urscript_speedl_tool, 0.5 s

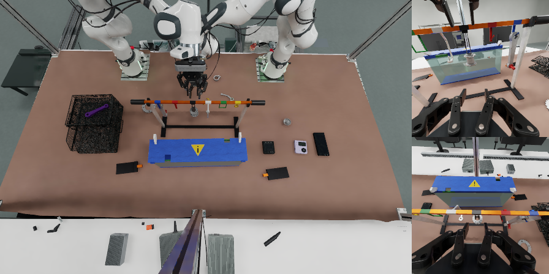R -61 709 459, 0 85 -53, -100 0 0, 44. L -62 871 538, -10 41 -91, -98 12 16, 52. Camera 1050, 0 95 31, 100 0 0

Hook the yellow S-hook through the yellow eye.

speedl(in_tool([0.000, 0.000, 0.000, 0.00, 0.00, 0.00]), a=5) # right
rq_move(126) # right
speedl(in_tool([-0.104, -0.005, -0.062, -0.24, -0.46, 0.25]), a=5) # left
rq_move(104) # left
